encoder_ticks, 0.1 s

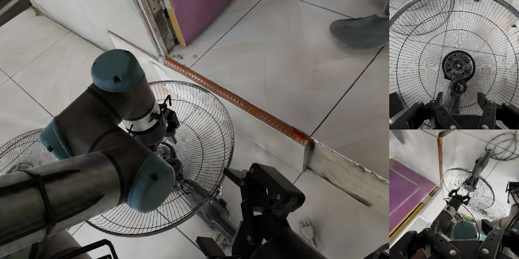R joints 155 -122 147 -175 -110 -27, 126 77 491, 64 60 -48, -75 38 -54, 88. L joints 57 -102 145 -133 -86 -277, 335 267 221, 4 6 -100, 90 -44 1, 74. Camera -1 4 873, 51 25 -82, 13 -97 -21
3816,664,3719,62,800,1746,88,2692,893,3694,536,1070,-1109,74

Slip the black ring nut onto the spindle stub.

3816,664,3719,62,800,1746,88,2696,995,3729,398,1070,-1105,75
